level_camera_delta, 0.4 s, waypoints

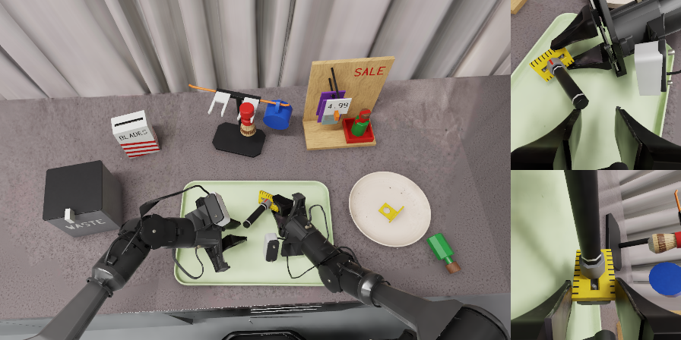R 37 795 313, -51 38 78, 7 -88 47, 37. L -57 748 230, 66 71 22, 34 -3 -94, 31. Camera 848, -2 89 46, 100 2 0

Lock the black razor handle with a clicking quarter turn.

R509461536534491476490 L487484544479467510508
